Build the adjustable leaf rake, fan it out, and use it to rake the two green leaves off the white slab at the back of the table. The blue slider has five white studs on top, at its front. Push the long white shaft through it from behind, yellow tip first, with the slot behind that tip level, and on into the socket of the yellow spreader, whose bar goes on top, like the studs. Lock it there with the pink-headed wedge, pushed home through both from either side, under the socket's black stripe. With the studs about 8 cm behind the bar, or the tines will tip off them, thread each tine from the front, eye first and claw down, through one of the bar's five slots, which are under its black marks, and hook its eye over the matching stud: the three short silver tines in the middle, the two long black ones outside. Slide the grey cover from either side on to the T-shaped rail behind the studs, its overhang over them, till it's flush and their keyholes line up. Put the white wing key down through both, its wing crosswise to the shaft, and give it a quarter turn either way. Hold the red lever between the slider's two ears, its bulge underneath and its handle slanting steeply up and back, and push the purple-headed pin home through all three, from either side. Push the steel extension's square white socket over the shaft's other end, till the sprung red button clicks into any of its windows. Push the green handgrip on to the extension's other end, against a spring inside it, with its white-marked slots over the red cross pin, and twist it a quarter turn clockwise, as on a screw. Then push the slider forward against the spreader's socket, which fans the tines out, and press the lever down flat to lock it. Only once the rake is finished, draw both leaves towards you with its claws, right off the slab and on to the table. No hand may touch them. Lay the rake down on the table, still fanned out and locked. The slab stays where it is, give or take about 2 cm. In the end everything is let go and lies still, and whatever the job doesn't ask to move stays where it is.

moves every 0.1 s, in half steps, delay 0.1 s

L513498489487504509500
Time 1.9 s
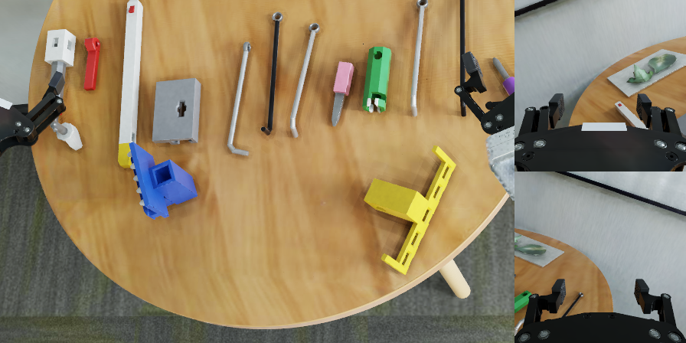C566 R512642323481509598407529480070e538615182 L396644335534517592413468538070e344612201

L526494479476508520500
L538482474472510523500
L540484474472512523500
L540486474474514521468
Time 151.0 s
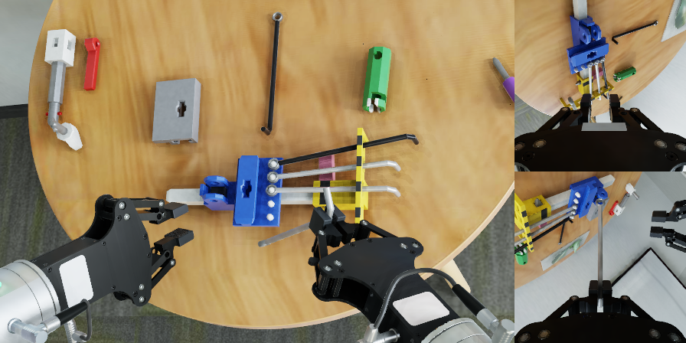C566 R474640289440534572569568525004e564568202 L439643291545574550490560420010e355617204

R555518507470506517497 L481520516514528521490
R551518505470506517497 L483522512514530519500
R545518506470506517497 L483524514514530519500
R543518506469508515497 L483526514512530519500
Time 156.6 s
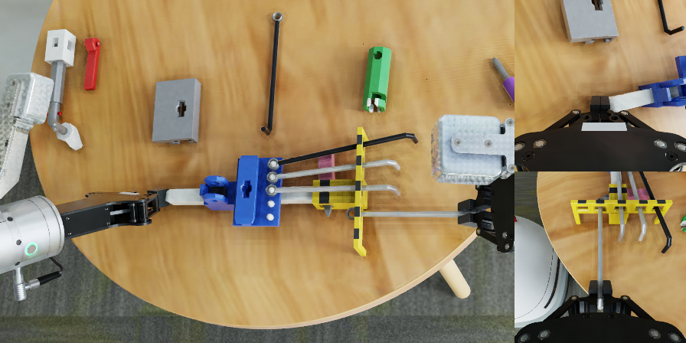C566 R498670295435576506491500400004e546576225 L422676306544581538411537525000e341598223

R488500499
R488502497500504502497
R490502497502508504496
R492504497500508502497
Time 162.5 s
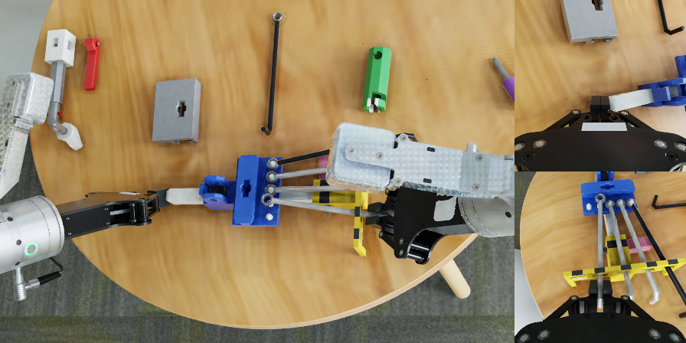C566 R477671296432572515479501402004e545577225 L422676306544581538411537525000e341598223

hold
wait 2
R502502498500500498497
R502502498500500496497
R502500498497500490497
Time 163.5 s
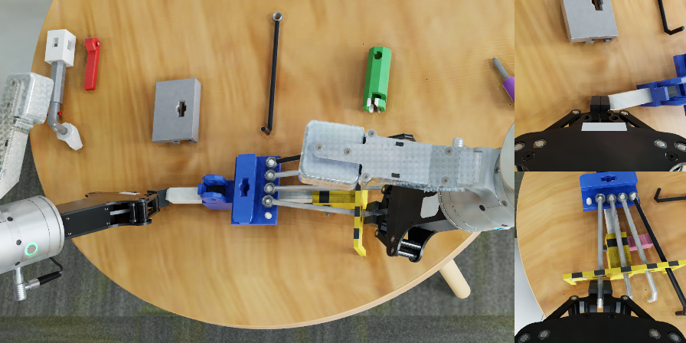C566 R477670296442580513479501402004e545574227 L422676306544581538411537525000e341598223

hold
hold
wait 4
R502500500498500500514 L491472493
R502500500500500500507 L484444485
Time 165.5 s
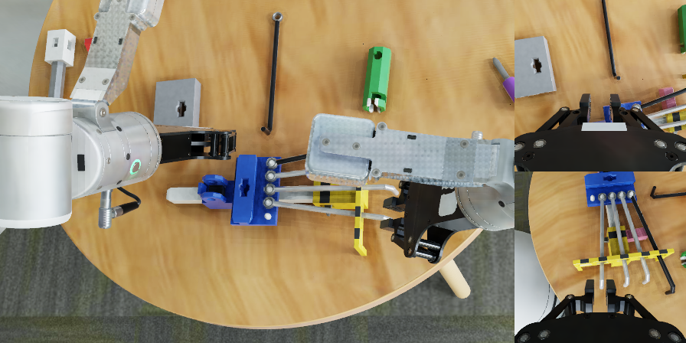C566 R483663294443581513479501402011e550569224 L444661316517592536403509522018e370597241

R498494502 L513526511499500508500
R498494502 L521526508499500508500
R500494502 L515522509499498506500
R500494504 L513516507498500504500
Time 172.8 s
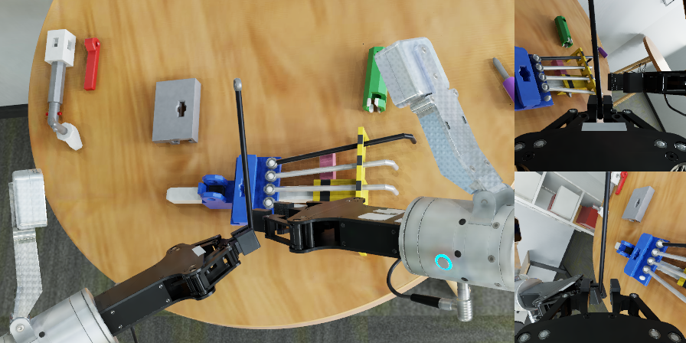C566 R458649293412539527453420462019e551585214 L453654289581531549447574541005e340606209

hold
R502504498
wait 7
R489506507494494505500
R479512512489490507500
R478512516491490507500
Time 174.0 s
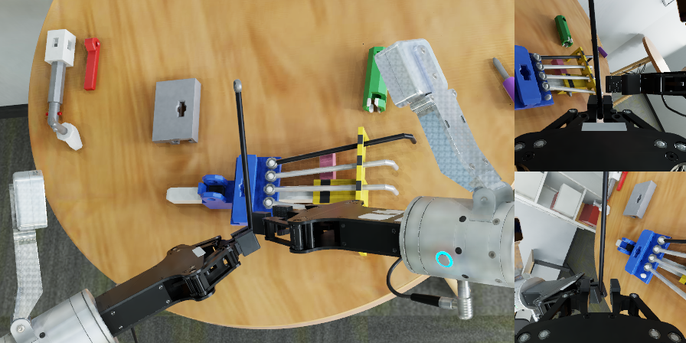C566 R456651293410537522457417464019e549586216 L453654289581531549447574541005e340606209

R485506512494494505500
R487506509
R486504505498498502500
R484504504
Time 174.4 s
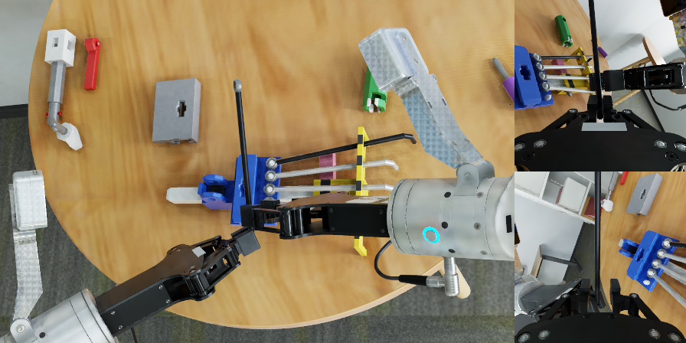C566 R453652295408536518460415465019e544588220 L453654289581531549447574541005e340606209

R484506506498498502500
R486504503
R488504501
R492504501500498500480
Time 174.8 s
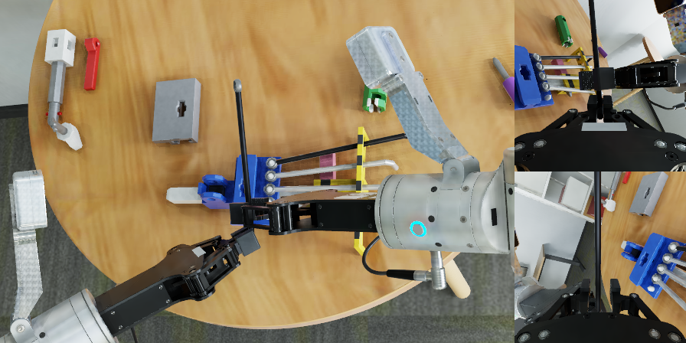C566 R451653295408535517461415466019e541589222 L453654289581531549447574541005e340606209

R496502500500500500480
R498500500500500500489
hold
hold
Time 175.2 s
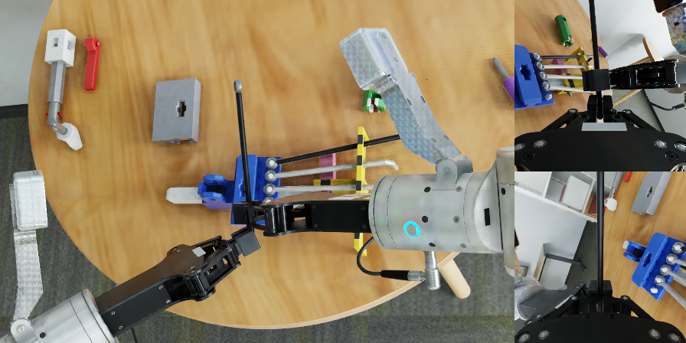C566 R450653295408535517461414465004e541589222 L453654289581531549447574541005e340606209

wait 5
L500498500500500500514
L498498498500500500514
L498498498500500500512
R496496498 L496502498
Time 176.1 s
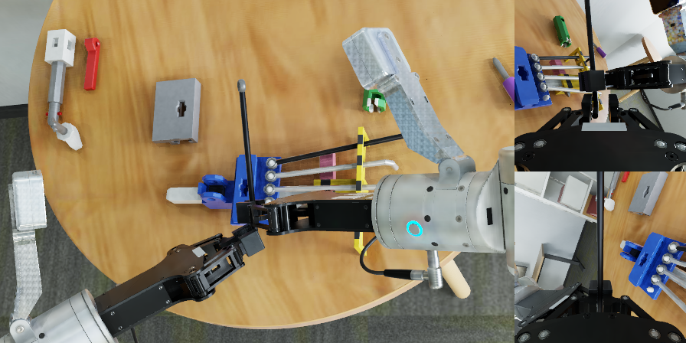C566 R451653295408536517461415466004e541589222 L453653288582531549447574541017e339605208

R496496500 L470494485
R498498500 L445486473
L454490478
R510494497514502495497 L458500504500496516500
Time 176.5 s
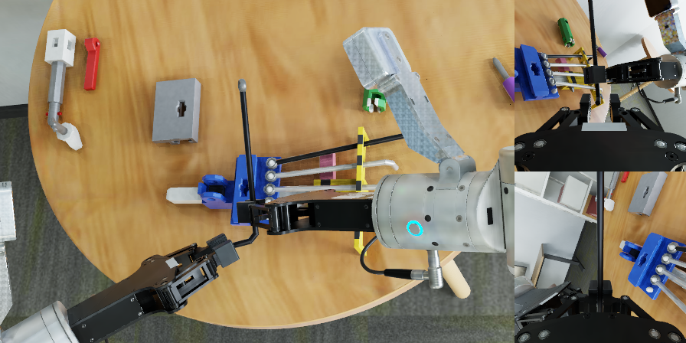C566 R451654296408536517460415466004e542588221 L446651285581531549447574541018e334601206

R522490496527504487497 L451506529501492528500
R527490493531504485497 L446516546501490534482
R525490493529504485497 L452528547501492534482
R515492492519502490497 L467524533500494522490
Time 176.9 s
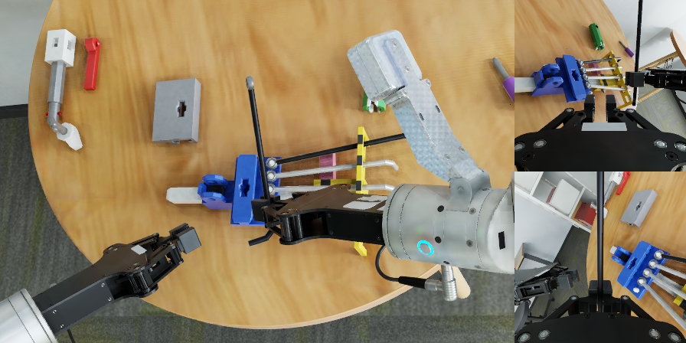C566 R456652296413541528450429451004e548586217 L436655292570548554430561537000e331598208

R517492492519502490497 L465530534498494522500
R520494494523502486497 L459542536497496528500
R517494492519502488497 L465534536498496524500
R517494492519502488497 L465536536498496524500
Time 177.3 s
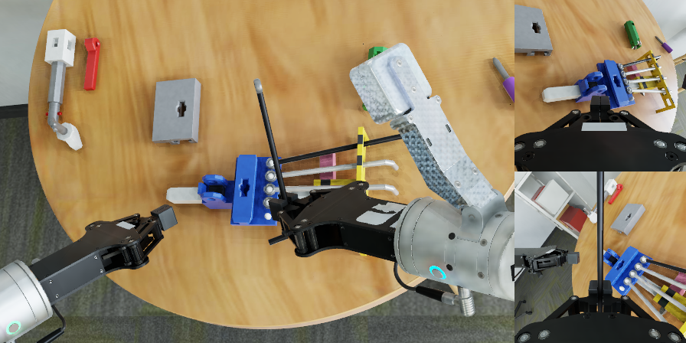C566 R459652296417544535444440443004e552584213 L430660298560558555421550534000e332597211

R521496494522502484497 L462544538497496530500
R517498492519502486497 L465534536497496526500
R517496492519502486497 L475542527498498518500
R521496494522502484497 L474560525498498518500
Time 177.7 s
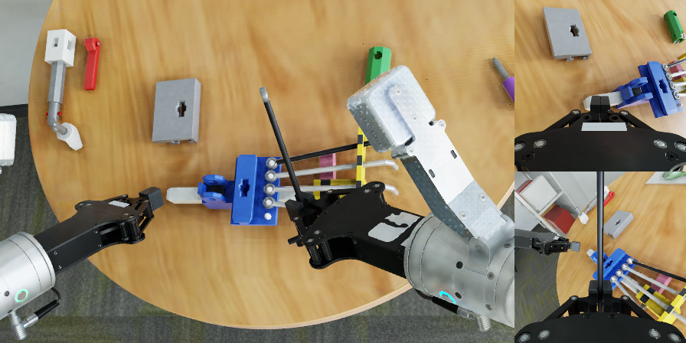C566 R464651295424547545436458436004e556581209 L423668306547568556412535531000e336598216

R518498494517500486497 L478558516496498517500
R519500492518500482497 L489528509499498508500
R526500495524502478497 L494508503
R527498493526502475497e515494472 L498504500
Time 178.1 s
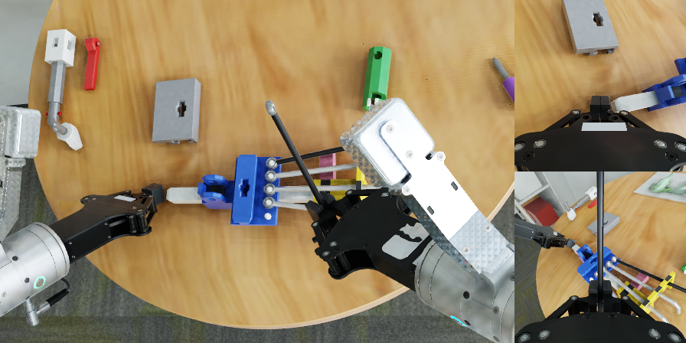C566 R469651295431549553431478431004e559579205 L420675308542572555409530530000e339600218

R527500491525500473497e514496475 L498504498
R527502491523500474497 L498504498
R527504493523502472497 L498504498
R527504491521502470497 L498504498
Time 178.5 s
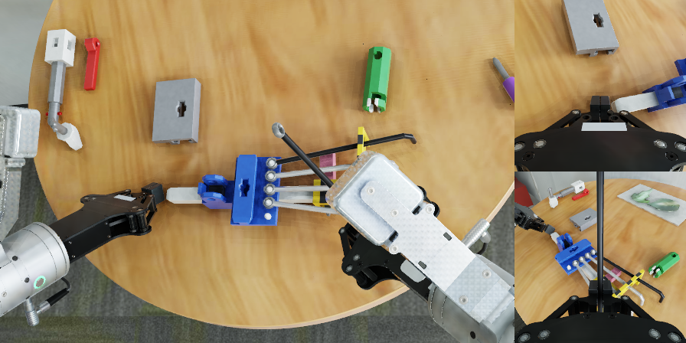C566 R476652295443552564428507431004e562578201 L420675308542572555409529530000e339600218

R525504489521500470497 L498504498
R527502493521500470497 L498504498
R527504493519500468497 L498504498
R527504493517500468497
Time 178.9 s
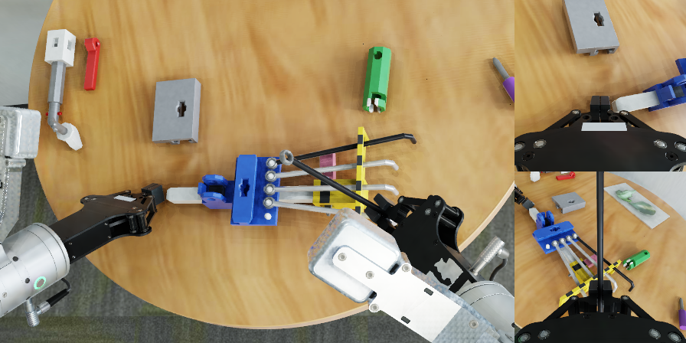C566 R483653294456553572433534434004e563576199 L420675308542572555409529530000e339600218

R527504493517500468497
R527506493517500466497
R527506491515500466497
R525506493513500465497
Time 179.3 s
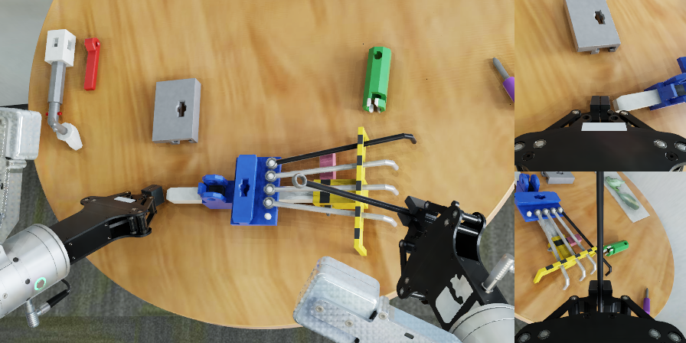C566 R489654293470553579444557440004e563576199 L420676308541572555409529530000e339600218

R527508493513500465497
R523508494513500465497
R523514494511500465497
R521514494509500465497
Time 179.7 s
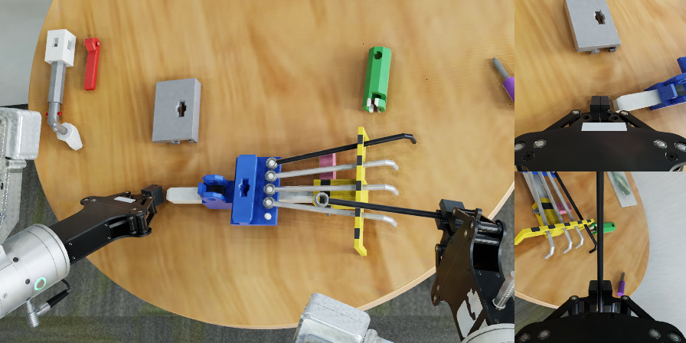C566 R496656293485551584461576447004e562577200 L420676308541572555409529530000e339600218

R523516494506502463497
R521516494505502467497
R515516492503500474497
R516514494504500478497
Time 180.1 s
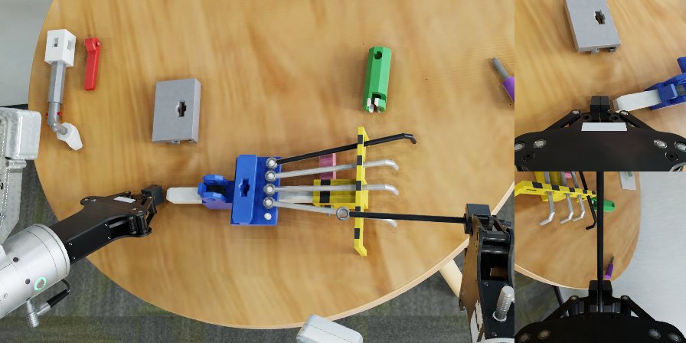C566 R502658292498549587480585451004e560579203 L420676308541572555409529530000e339600218

R508510495501500486497
R506508495499500490497
R508508497501500486497e494512501
R510508499502500484497
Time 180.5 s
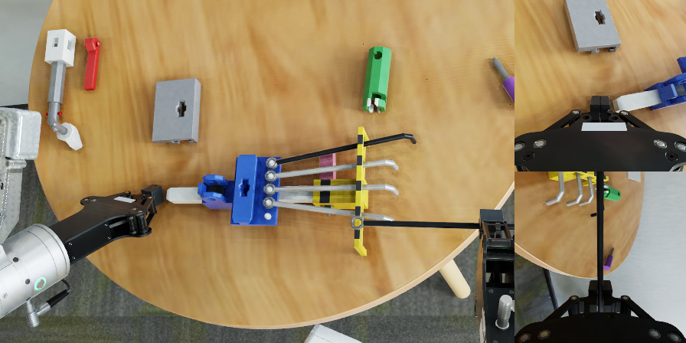C566 R504659292503548588490587453004e559580204 L420676308541572555409529530000e339600218

R510510495501502486497
R508508497501502486497
R502506498499500492497
R498504498
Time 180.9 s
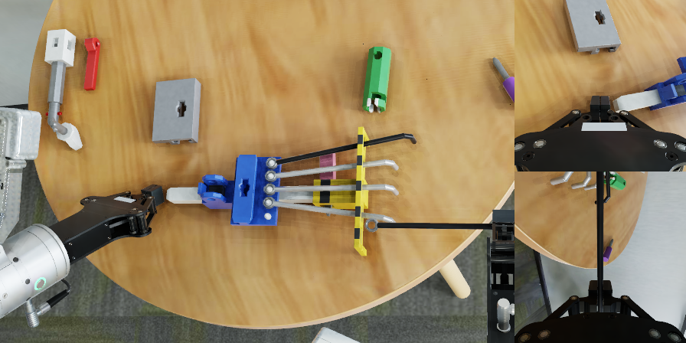C566 R506661291509547588497588453004e558582205 L420676308541572555409529530000e339600218

hold
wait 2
R498516500486500501497 L504500500
R498528500474500505497 L508500499
R498514504482500504497 L508500499
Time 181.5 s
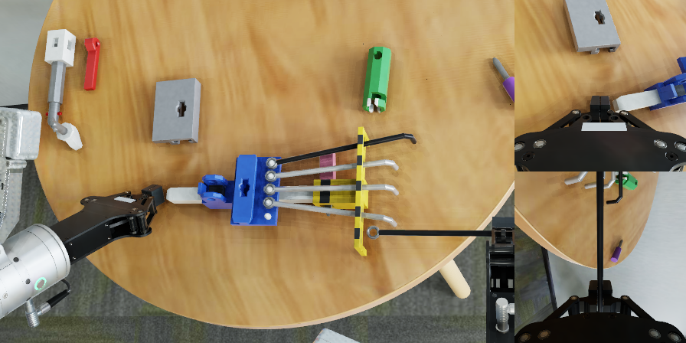C566 R506665290508556582496583444004e558581207 L420676308541572555409529530000e339600218

R499510506486500501497 L506500501
R498516500482500502497 L504498502
R496512504484500502497 L506498501
R498512504486500501497 L506498501
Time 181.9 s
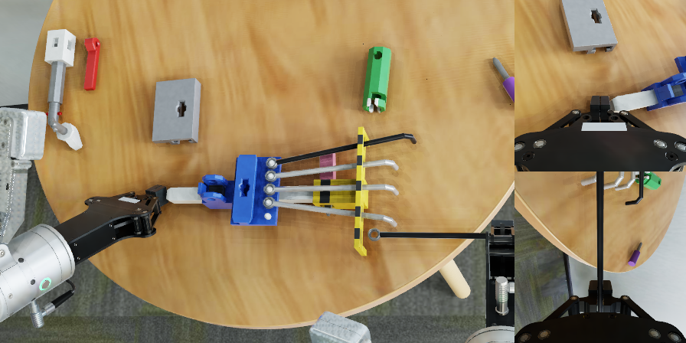C566 R506668291507565575495576435004e557578209 L421676308541572555409529530000e339600218

R498508502492500501497 L506498499
R496506502494500501497
R492510501492500501497
R492508503
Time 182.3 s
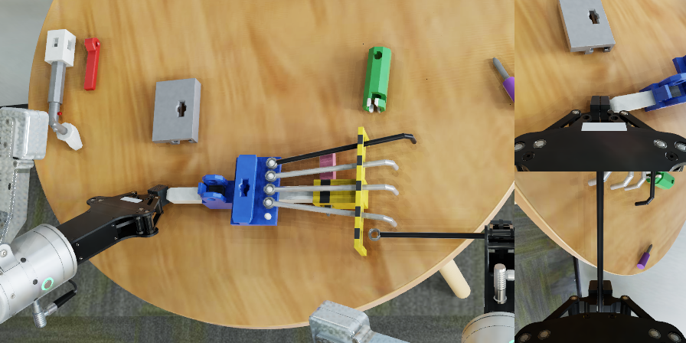C566 R505670291507570571494572430004e557577211 L422676308541572555409529530000e340601218

R494504501
R496502498
hold
hold
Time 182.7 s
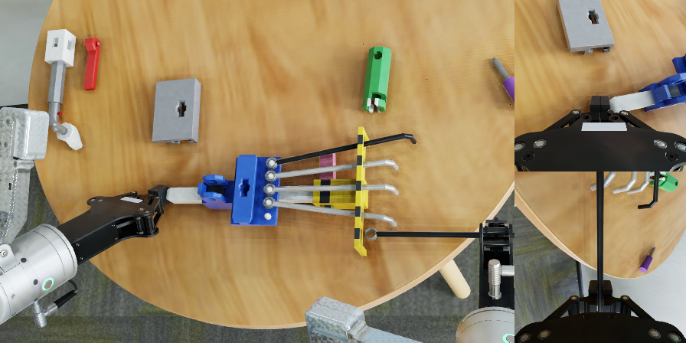C566 R505670291507570571494571430004e556577212 L422676308541572555409529530000e340601218

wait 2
R498502500
R494502501
R492500501
R488500501
R486500501
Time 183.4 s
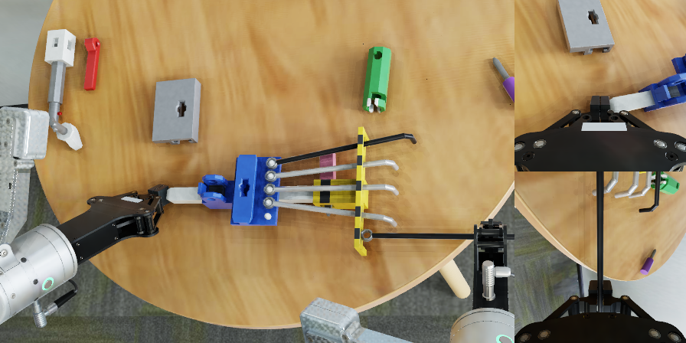C566 R503670291507570571494571430004e555578213 L422676308541572555409529530000e340601218

R486500501
R484500502
R480500502
R478500502
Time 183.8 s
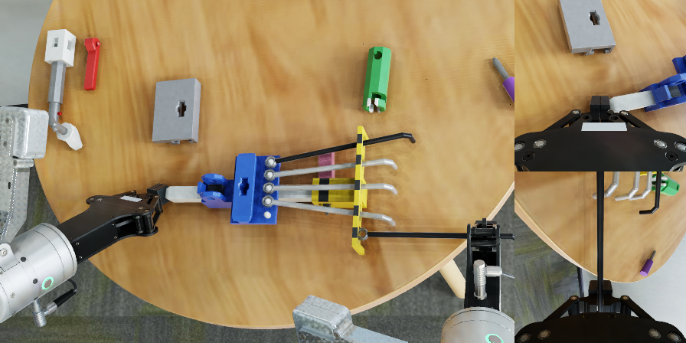C566 R502671291508570571494571430004e555578214 L421676308541572556409528530000e340601218

R500500500500500500497 L504500498
R500500500 L506500495
L506500495
L506500497
L506500497
R504498498 L506500497
R510496497 L506500497
R510496497 L504500498
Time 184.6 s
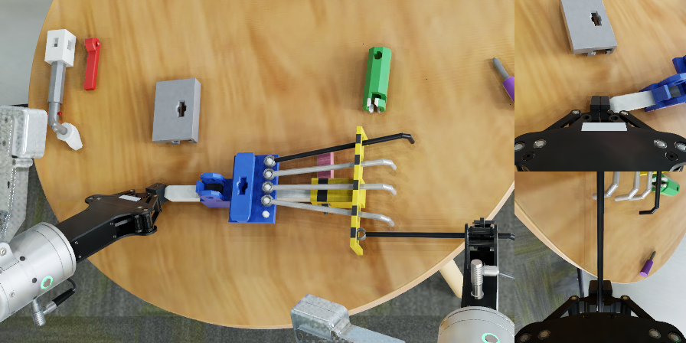C566 R503671291508570571494571430004e554578214 L422676308541572555409529530000e340601218

R506498499
hold
hold
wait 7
R502498498498500500497
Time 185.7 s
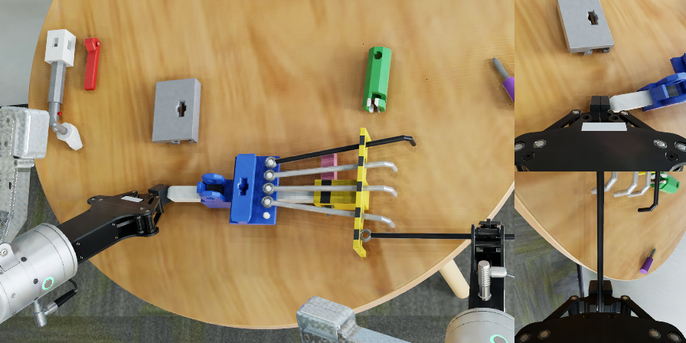C566 R503670291508570571494571430004e555578213 L422676308541572555409529530000e340601218

R504498496
R500498498500502500497
R496500496
R488500497
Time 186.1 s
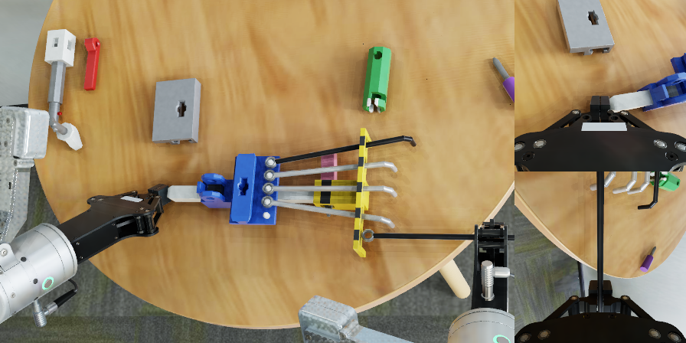C566 R504670291509571570494571430004e555578213 L422676308541572555409529530000e340601218

R484502500
R482502502
R484500502
R482500502e488498517
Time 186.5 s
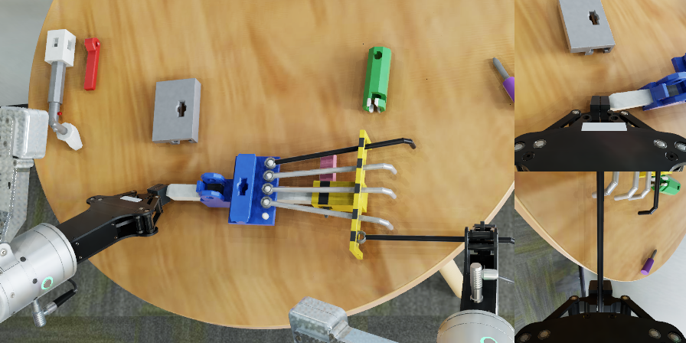C566 R502670290510571570494571430004e554578214 L422676308541572555409529530000e340600218

R480500502e488496517
R478498502500500502497 L504500498
R474500501500504502497 L506500497
R474500501 L508500495
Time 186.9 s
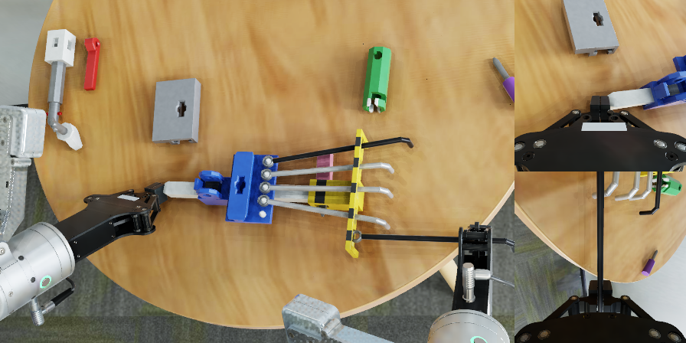C566 R501670290512571569492570429004e553579216 L421676308540572556409528529000e339600218

R470500497501504506497 L510498495
R500500500500500500497 L513498493
R500500500500500500497 L513498493
L513498493
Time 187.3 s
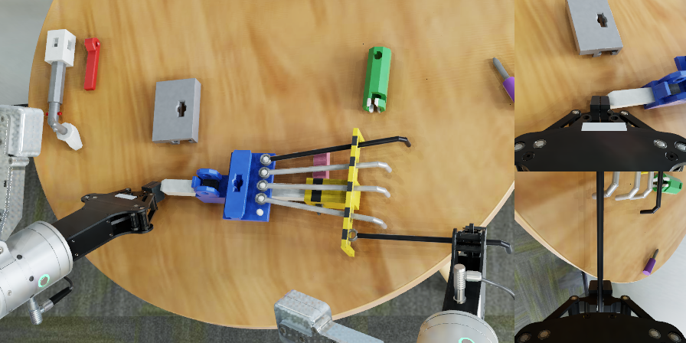C566 R501671290513571569491570430004e552580216 L420676308540572556409528529000e339600218

R494500499 L512500495
R494500501 L510500495
R492500501 L508500495
R492500501 L508500495
R498498498 L508500495
R504498498 L508500495
R504498498502498502497 L506500497
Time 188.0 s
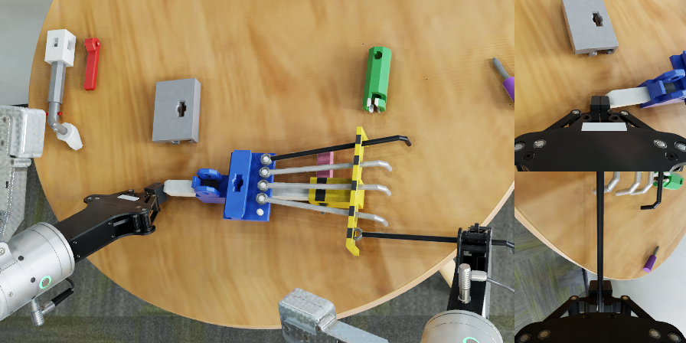C566 R502671290514571569490570430004e552580216 L421676308541572555409529530000e339600218

hold
R496498498
R494500499
R494500499
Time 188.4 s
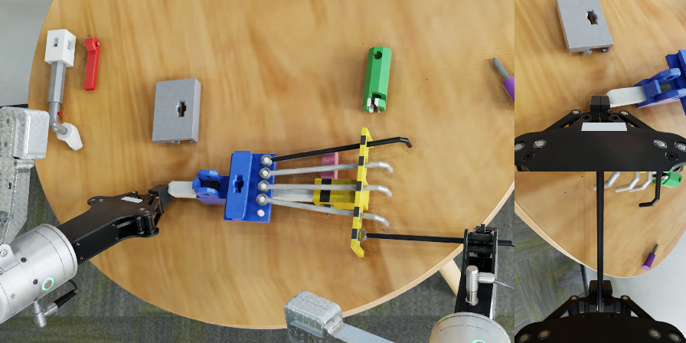C566 R502670290513570570491571430004e553580215 L422676308541572555409529530000e340601218

R494500499
R494500501
R496500500
R496500500
R496500500
R496500500
R496500500
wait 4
R500498498
R504496496498500498497
R502496496
R500496498498502498497
R496498498
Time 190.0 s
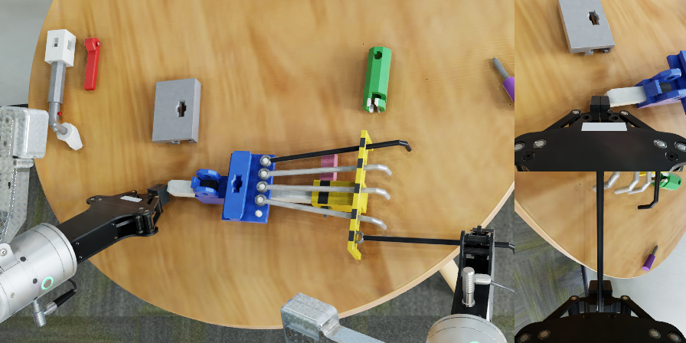C566 R502670289514571569491570429004e553579216 L422676308541572555409529530000e340601218

R490498501e491492515
R486500501e490492517
R486498503
R490500503
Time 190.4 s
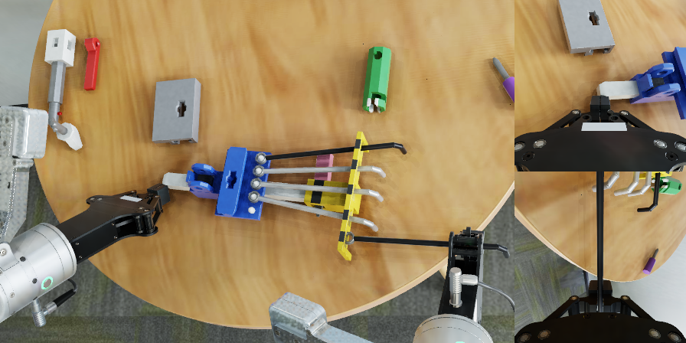C566 R499670289514571569491570429004e551579218 L422676308541572555409529530000e340601218

R492500503
R492502501500504500497
R492502499500506500497
R490502497500506500497e487502513
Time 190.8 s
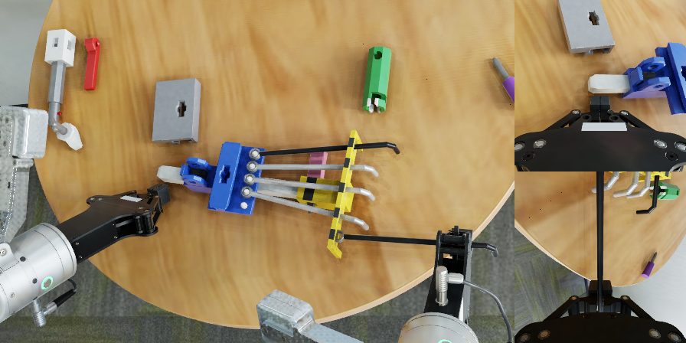C566 R496670289515571569489570429004e549581219 L422676308541572555409529530000e340601218

R492504497500508502497e487502513
R490502499500508500497
R492502499500508500497
R490502497500508502497
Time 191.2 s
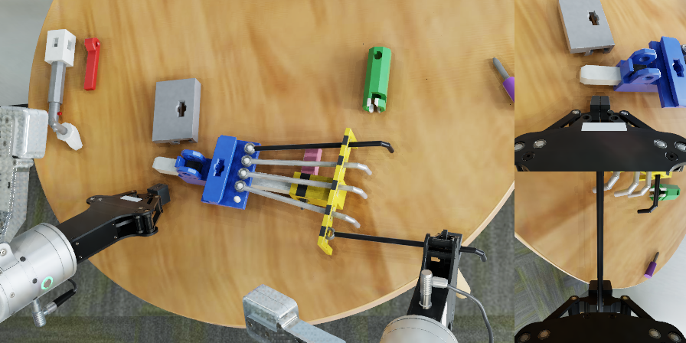C566 R494670289518571568485570430004e547583221 L422676308541572555409529530000e340601218

R491504495500510502497
R491504495500510502497e485510510
R489506495500508502497e483504514
R490502499502506500497
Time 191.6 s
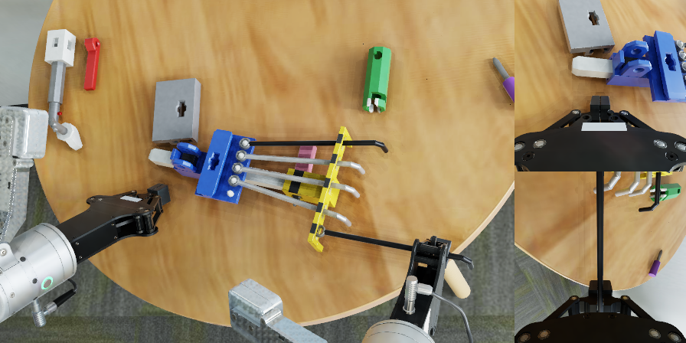C566 R491671288520571567479570432004e544587221 L422676308541572555409529530000e340601218

R492502499502506500497
R492504497500506500497
R490504499500506500497e484498518
R490502501500506502497e484488522
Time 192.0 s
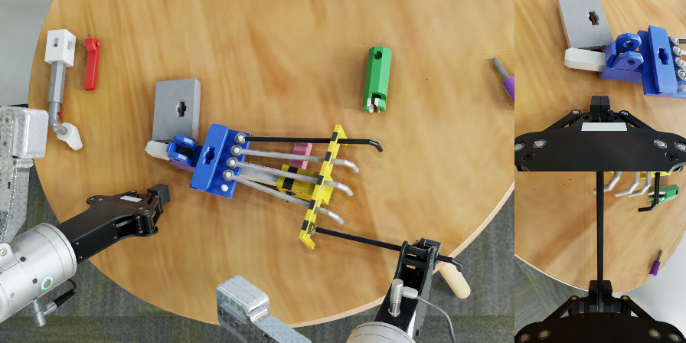C566 R489671287523571567476571434004e541589222 L422676308541572555409529530000e340601218

R490498505
R490498505
R492500505500500500497
R492502505500500502497e488478523
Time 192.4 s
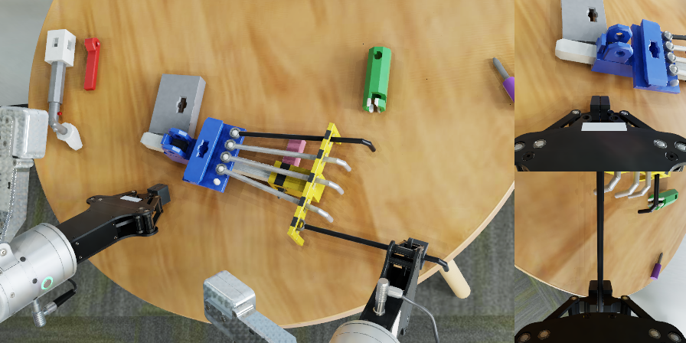C566 R486671288523571567475571434004e539587225 L422676308541572555409529530000e340601218

R490502505e485472528
R493496509502500500497
R491498507
R490500505502500502497e486480519
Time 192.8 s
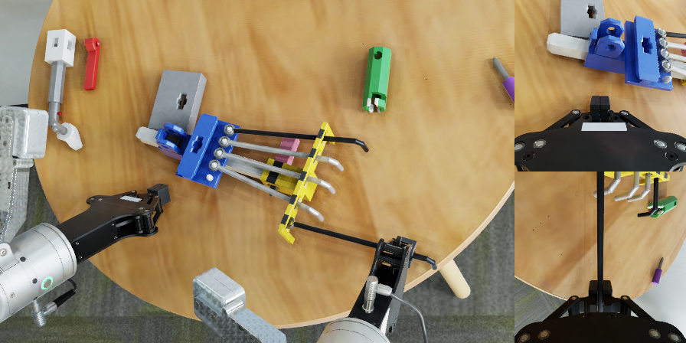C566 R484671289522571567473571434004e536584229 L422676308541572555409529530000e340601218

R490500505e484474524
R495496511
R493496509502500500497
R492498505
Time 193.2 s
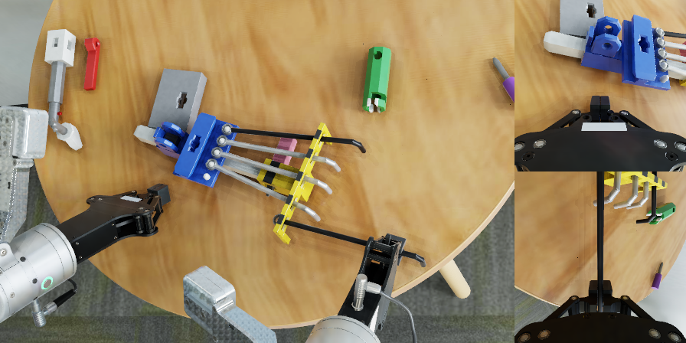C566 R481671290521570568472571435004e533582232 L422676308541572555409529530000e340601218

R490500505e482480520
R488502505500502502497e478474524
R491494513
R493496511
